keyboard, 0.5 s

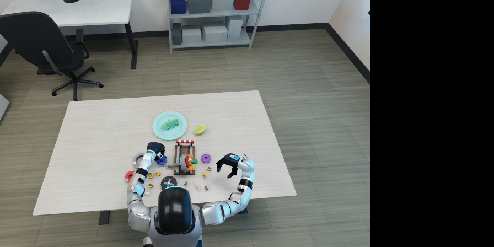R 197 1065 398, -48 57 -67, -81 1 59, 46, tips -56 55 113, -54 110 120, -62 49 36. L -162 1141 536, 13 99 -9, 43 3 90, 20, tips 1 68 122, 1 97 129, 42 42 54. Camera 1215, -1 83 56, 100 1 0

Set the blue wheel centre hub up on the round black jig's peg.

R> x3 L> d19 r48 s24 k3 e2 j11 x18
